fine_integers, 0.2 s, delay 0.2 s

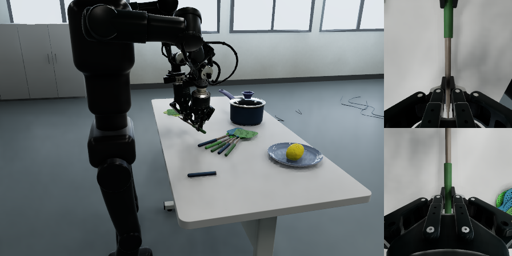R 341 -4 53, 2 27 -96, 95 31 11, 13. L 304 110 57, 10 -9 -99, -95 -31 -7, 9. Camera 69 -1220 509, 18 92 -35, 98 -19 0
34142,-425,5311,-17352,-24247,-3490,1309,30417,11032,5714,25262,-18315,2147,853

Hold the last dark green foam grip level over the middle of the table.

34255,-711,5235,-17414,-24271,-3429,0,31474,7665,5690,25301,-18335,2118,0
